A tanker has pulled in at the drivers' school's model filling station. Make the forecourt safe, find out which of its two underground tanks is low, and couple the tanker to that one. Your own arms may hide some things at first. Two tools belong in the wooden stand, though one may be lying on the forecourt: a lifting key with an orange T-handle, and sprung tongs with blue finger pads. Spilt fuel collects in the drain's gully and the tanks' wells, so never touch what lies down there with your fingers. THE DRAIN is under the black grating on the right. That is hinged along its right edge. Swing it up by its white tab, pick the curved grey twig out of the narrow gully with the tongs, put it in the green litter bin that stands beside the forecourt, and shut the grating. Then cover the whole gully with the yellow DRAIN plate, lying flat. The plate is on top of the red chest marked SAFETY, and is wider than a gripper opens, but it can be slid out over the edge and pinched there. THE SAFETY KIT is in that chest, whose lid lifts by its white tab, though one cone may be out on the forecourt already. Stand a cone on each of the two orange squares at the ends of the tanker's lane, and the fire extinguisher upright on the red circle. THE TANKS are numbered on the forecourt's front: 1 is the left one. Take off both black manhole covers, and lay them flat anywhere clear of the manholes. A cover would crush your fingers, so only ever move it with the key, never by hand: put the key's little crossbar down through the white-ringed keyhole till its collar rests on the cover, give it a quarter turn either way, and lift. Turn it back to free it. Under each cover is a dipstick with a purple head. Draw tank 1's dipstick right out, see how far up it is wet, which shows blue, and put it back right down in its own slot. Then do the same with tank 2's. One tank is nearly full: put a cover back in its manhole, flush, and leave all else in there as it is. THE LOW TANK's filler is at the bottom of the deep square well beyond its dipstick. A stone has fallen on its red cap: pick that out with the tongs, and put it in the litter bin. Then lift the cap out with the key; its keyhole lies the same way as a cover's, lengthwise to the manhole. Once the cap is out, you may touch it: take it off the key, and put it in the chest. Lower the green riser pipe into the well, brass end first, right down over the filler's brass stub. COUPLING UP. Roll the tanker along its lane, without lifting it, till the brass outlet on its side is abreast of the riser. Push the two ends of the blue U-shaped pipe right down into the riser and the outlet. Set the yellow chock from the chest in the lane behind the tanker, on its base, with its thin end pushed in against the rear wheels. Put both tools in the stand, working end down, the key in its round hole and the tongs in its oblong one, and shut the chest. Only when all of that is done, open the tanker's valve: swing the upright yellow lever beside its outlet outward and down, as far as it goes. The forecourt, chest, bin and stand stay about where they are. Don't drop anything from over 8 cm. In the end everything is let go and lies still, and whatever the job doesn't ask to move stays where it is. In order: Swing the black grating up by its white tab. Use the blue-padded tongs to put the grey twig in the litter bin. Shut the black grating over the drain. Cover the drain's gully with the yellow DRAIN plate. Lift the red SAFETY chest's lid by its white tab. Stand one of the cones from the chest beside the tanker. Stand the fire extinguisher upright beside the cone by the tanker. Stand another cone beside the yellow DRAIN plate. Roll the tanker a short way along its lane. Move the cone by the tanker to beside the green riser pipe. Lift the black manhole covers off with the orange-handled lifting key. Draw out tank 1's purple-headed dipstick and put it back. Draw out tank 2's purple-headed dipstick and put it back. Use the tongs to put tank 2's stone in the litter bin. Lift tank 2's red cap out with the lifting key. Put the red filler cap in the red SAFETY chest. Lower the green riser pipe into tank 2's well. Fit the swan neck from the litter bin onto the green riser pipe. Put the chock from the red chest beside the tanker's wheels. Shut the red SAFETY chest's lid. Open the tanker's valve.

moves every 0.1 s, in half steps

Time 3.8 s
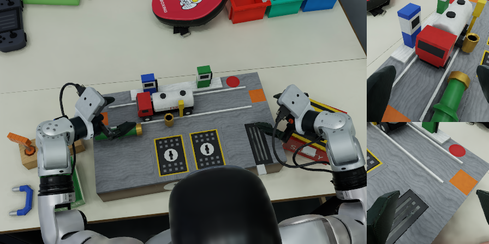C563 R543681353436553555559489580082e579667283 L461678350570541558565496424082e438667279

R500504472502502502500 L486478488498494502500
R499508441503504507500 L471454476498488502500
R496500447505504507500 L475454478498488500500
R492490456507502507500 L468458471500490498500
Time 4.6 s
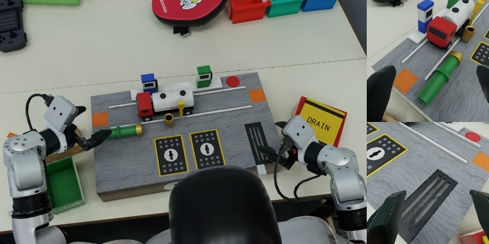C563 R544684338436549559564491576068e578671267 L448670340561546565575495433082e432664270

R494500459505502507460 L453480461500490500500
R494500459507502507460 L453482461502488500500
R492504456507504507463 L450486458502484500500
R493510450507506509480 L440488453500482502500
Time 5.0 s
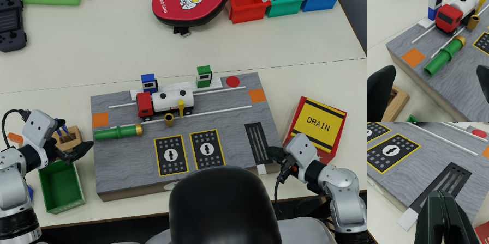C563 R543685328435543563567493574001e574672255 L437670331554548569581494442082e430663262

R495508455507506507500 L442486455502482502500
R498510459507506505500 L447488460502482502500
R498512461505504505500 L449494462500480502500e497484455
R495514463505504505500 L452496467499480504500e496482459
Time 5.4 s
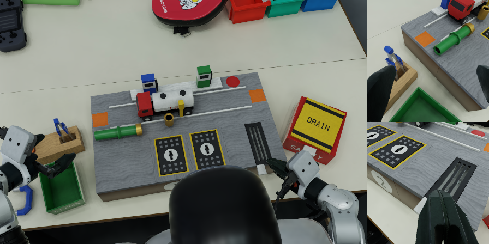C563 R543686323437537568571493570000e569672246 L429670325546550573586494450082e430662255

R493516465505504507500 L458494470501482504500
R493518465503504507500 L461494474502482502500
R493520465503504507500e471486461 L463496474499480504500
R493522467503504507500 L465502477499480504500
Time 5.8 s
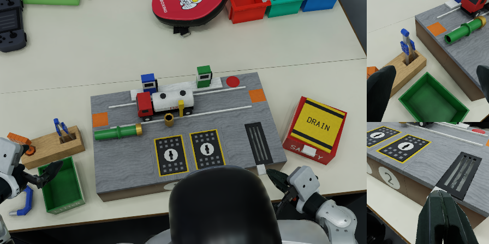C563 R543689317438531572574494567000e562671238 L422671319536551578592495461082e430660249

R493524469503504508500 L465504477497480504500
R492528473503506508500 L465506477497478504500
R490532472503504508500 L467508477495478503500
R489536480503504508500 L469510477497478504500
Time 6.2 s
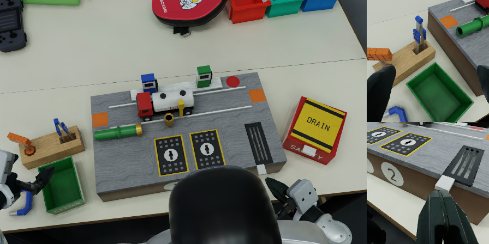C563 R542692314439526575577496564000e557671235 L417672316528553580595495470082e431661246

R488538486503504508500 L469512477495478505500
R488538496501504510500 L469514477495478505500
R488536502501504510500 L469516477495480505500
R490526501499502506500 L478510485497486504500
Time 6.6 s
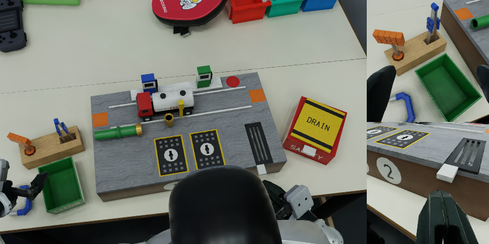C563 R542698314441520578580498560000e553674236 L413675312516555582598497483082e433663244

R491516495 L482512487497486504500
R491508491 L484514487495486503500
R489504492 L482516485495486503500
R491504493 L486510488497490504500
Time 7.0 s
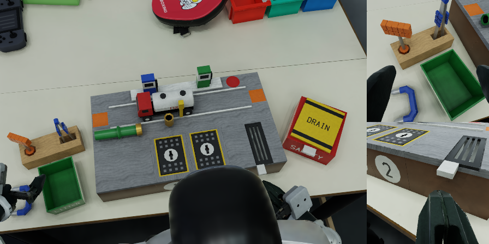C563 R541699314441519579580498560000e553674236 L410677311510556582599497489082e434664243

R491504493 L489512490497492504500
R493504493 L491514493495490503500
R495502495 L491516493495490503500
L491520491495488503500
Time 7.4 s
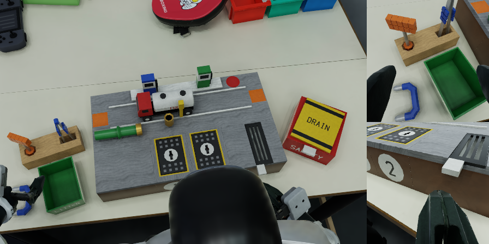C563 R541699313441520578580499561000e552674236 L409679310506556582600499494082e435665242

L493516493496492501500
L495508493496496501500
L495506493
L495502495
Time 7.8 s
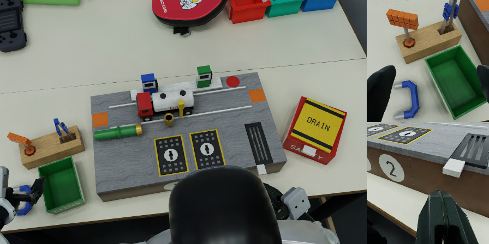C563 R540699313441520578580499561000e552674236 L409680310504557582600498496082e436666242

L495502495
L495504495
L497504495
L496502497
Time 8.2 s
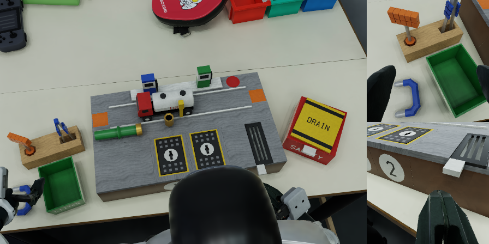C563 R540699313441520578580499561000e552674236 L409680310504558582600499497082e436666242

hold
hold
hold
hold
R498500514
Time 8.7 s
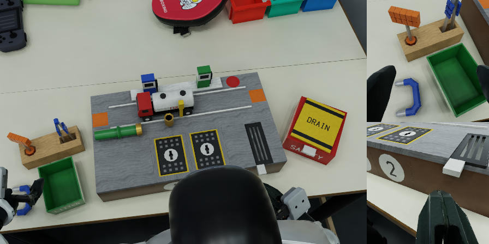C563 R540699313441520578580500561000e553674236 L409680310503558581600499497082e436666242

R496500528
R492502537
R494502540
R496502526
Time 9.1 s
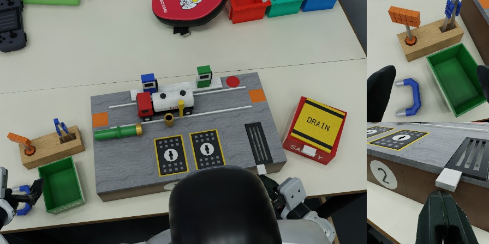C563 R539699319440520578579500561000e554676240 L409680310503558581600499497082e436666242

R498502512
R497488504
R496474501
R496464501
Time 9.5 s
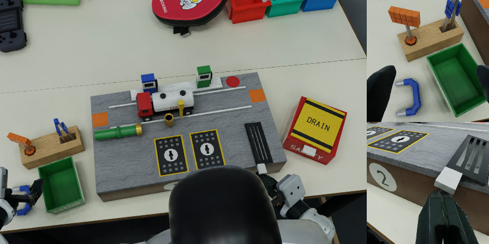C563 R538698319440522577579500561000e554676240 L409680310503558581600499497082e436666242

R497460504
R503458505
R507454505
R515456506
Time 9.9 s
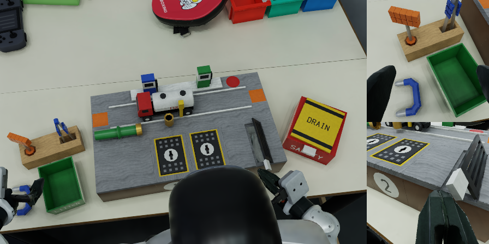C563 R539692319440523577579499562000e556675239 L409680310503558581600499497082e436666242

R519460507
R525466508
R529470508
R533474509
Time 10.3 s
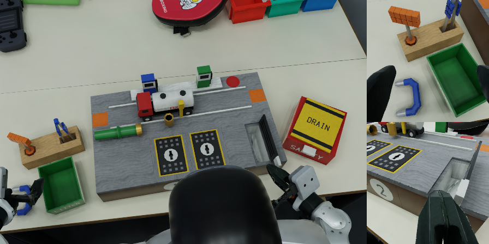C563 R544688321441523578579498561000e559674239 L409680310503558581600499497082e436666242

R535478509
R525486508
R515490506
R495484507496494497500
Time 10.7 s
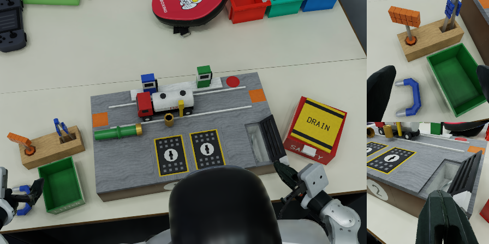C563 R547686321441523577579499561000e562673241 L409680310503558581600499497082e436666242

R482478510491488491500
R474474510488482488500
R472474510485482490500
R474476510483482489540
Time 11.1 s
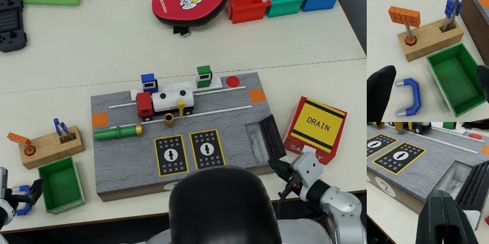C563 R543684322435535568572497570005e570671245 L409680310503558581600499497082e436666242

R472476510483482489540
R472476510484484487540
R475478508484484487540
R485486504489490494536e534476541
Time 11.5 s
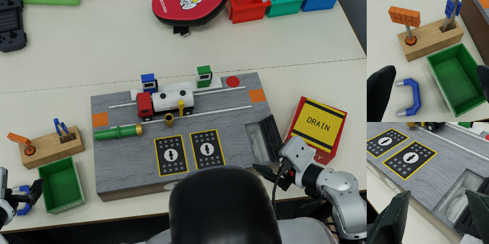C563 R538680324432547557563498577065e578669255 L409680310503558581600499497082e436666242

R496492501494496499521e518482517
R500494502499500504507
R499492506
R501492506
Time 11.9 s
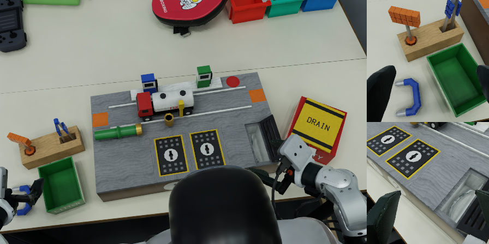C563 R537680323432548555563499578079e579667256 L409680310503558581600499497082e436666242

R501492506
R501494504
R501494504
R502496502
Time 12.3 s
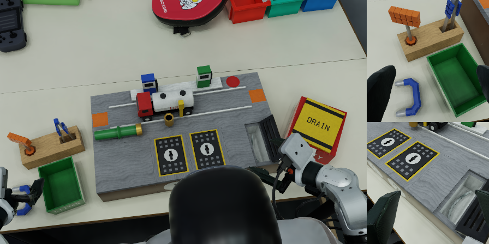C563 R538680324431547556563499578079e580667257 L409680310503558581600499497082e436666242

hold
hold
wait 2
R518500501 L514506514506496501500
R536498499502500502500 L528512528510490501500
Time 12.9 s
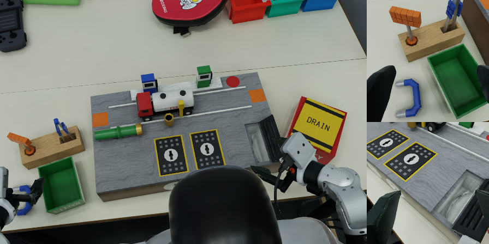C563 R539679324431547556563500578079e580667256 L409681311501556583600499499082e437667242

R550498501504502503500 L539514538514488502500
R554496504506504501500 L537516538512490504500
R552498506506506499460 L533516537512490504460
R550498505506504499460 L531514537514490504460
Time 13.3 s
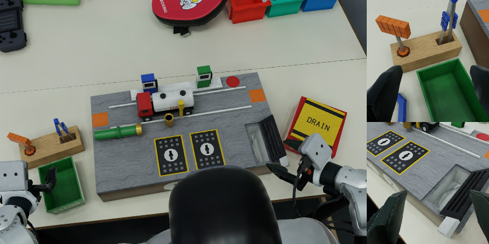C563 R546678324430543557563501578066e579665253 L414683317495550586600501505068e441674245

R546500505504504499460 L527510534514488504472
R546502503504504499460 L528510532514488502491
R544502501504504501465 L526508532514490504500
R544502502504504501483 L524508532516490504500
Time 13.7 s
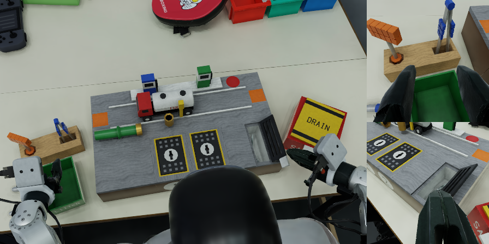C563 R552677325429540558564500577000e579665253 L418685322487543589599501514041e447680248

R544502502504506499500 L524504532516492504500
R542502500502506498500 L523504534516492504500
R542502500502504498500 L523502536516492504500
R542502500502504498500 L523504536516490504500
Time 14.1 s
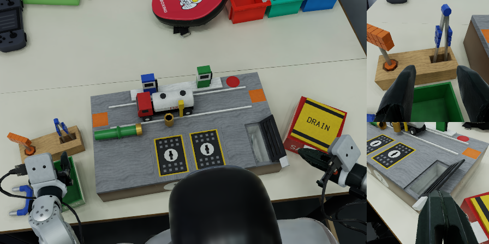C563 R559677325429536561565501576000e579665253 L420687327478534591597501523041e454685251

R542502500504504499500 L523504536516490504500
R542502500 L521504535516490504500
R530502500 L518500527512496504500
R528504500500502498500 L516500527512498502500
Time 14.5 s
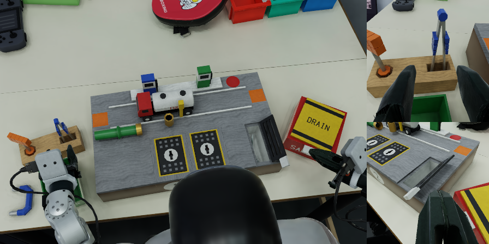C563 R564677325429534562566501575000e579665253 L422688331472528592596501529041e459687253

R524502500 L514500526512498502500
R526502500502504498500 L516500529512496500500
R520502501 L515498522508498501500
R512502500e507488497 L515496522508500501500
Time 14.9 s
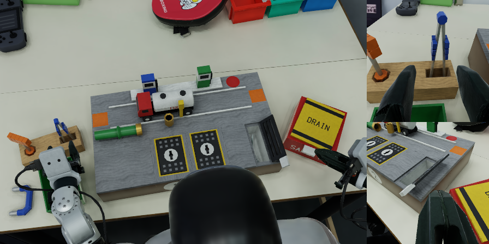C563 R567677325430533563567500574000e580665254 L422689334467523592594501533041e462688255

R508504499e507486495 L513498522508500501500
L512498526510498499500
L512498526510498499500
L515496520508500499500
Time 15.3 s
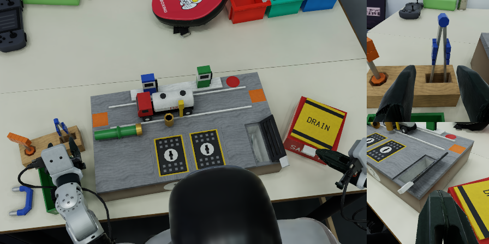C563 R568677325430534563567499575000e580664253 L421690336464520591593500537041e463688257

L516494515
L516492513
L516494513502506500500
L518494513502506500500
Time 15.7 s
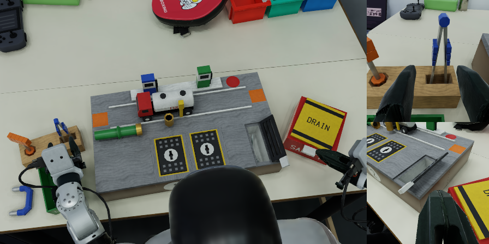C563 R568677324430534563567499575000e580664253 L421690337463519591593501537041e463688257

L519494511504506501500
L515494508
L507492505
L504496503
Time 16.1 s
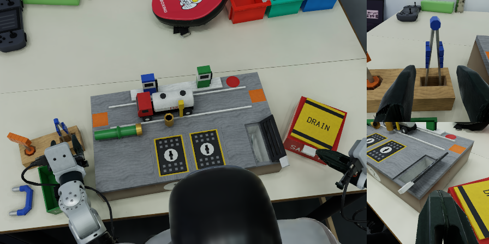C563 R568677324430534563567499575000e580664253 L423689338465518592594500535041e464688258

hold
hold
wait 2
L494504513500504498500
L490506525500506500500
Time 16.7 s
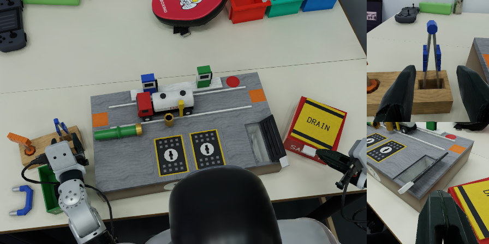C563 R568677324430534563567499575000e580664253 L423689340467517593594500534041e463688258

L489508523
L487508516
L488506514
L488504514
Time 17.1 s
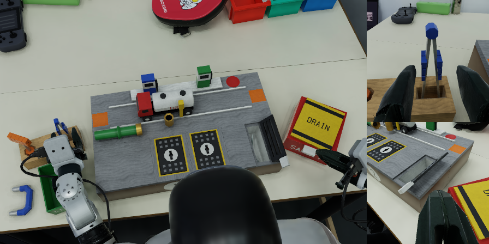C563 R568677324430534563567499575000e580664253 L422690343468517593595500532041e461688262

L490506513
L490504513
L490504515
L490504513
